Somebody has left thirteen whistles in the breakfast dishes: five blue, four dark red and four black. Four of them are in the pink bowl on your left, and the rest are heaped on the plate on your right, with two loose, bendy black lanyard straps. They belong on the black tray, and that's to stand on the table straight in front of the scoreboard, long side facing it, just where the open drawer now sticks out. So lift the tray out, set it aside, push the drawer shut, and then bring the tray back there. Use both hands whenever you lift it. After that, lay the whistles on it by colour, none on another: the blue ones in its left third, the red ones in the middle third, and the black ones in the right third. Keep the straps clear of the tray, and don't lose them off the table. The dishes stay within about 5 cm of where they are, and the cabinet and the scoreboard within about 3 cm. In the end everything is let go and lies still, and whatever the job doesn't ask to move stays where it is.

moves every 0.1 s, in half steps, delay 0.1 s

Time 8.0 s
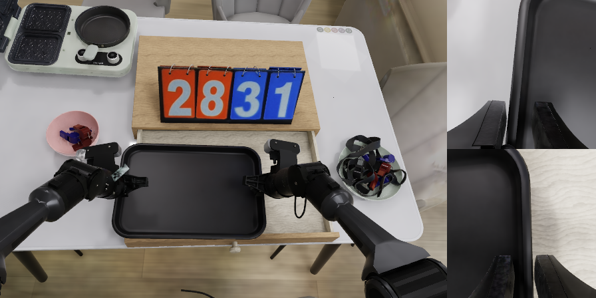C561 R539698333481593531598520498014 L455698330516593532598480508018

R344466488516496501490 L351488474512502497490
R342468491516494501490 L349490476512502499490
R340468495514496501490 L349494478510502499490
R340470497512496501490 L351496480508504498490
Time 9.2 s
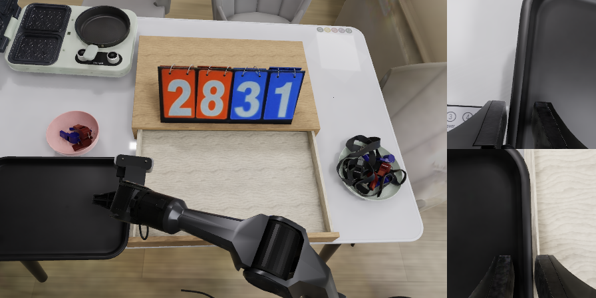C561 R462699322484592535599516501015 L378701318520591535596475510017

R404466497508498506490 L422516498508508498490
R430480500508498508490 L448530503508508498490
R456494506507498510490 L473540509508508498490
R467498510509498511490 L485542513510508501490
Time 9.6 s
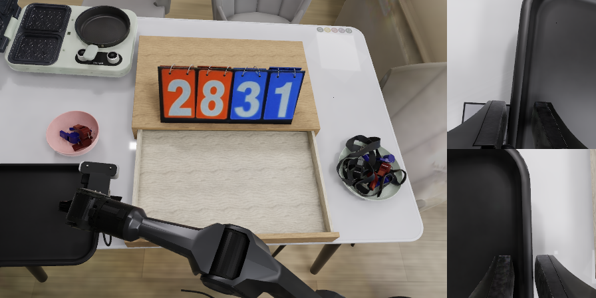C561 R447705319487593534599514501015 L364708315521592534596474510017

R475490515509498511490 L495532516512508501490
R481480517511498513490 L499522516512506503490
R485460517511498511518 L503504514512506503516
R487450515509496511518 L505500510510504501516
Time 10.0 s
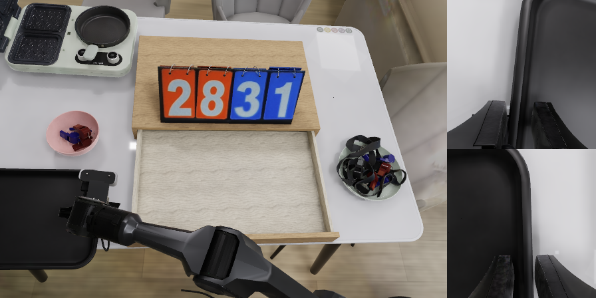C561 R446713319487593534599514500016 L362715316521591535596474509018

R485438513509498511513 L508496508508504500512
R477428517509498517500 L516496505506506496500
R479410511509498517500 L520496503506508494500
R482392507509498517500 L522496503504508494500
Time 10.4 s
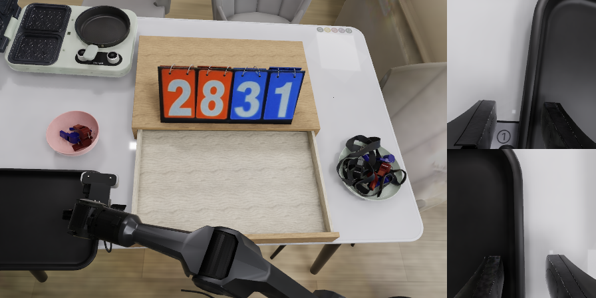C561 R447715319489594534599511501031 L360715317517591537597477510032

R484380501509500519500 L520496503504508494500
R484370499509500521500 L518498503502506494500
R480368499511500523500 L516498501502504494500
R476372501511500525500 L512498501
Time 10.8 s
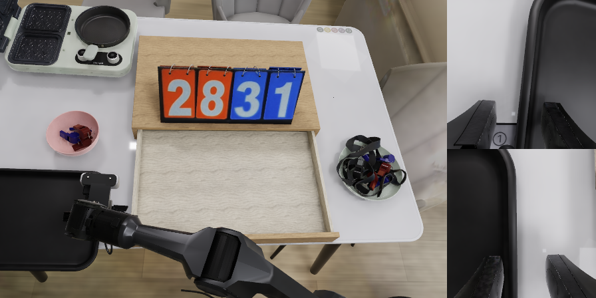C561 R449711317493594533600507501031 L361714317519590538597476507032

R476388505511500525500 L508498500
R473398511511500525500 L504498500
R473406515511500525500
R473410515509500525500
